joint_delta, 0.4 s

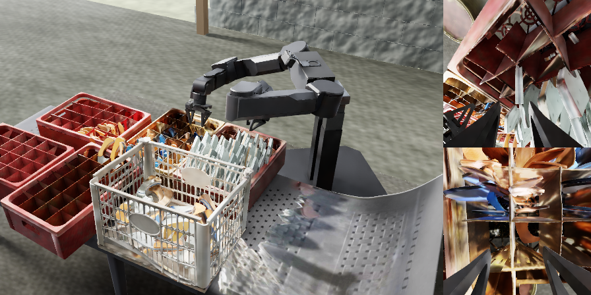R joints -64 32 67 -96 -70 -1 79, 477 -81 163, 18 30 -94, 83 -56 -2, 60. L joints 99 -19 -103 135 54 -45 -76, 253 49 212, 38 -14 -91, -20 95 -23, 34. Camera 540 1632 1198, -8 -82 -56, -99 10 0

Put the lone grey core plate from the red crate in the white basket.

R499502527518494503470501 L460499455466425494526501
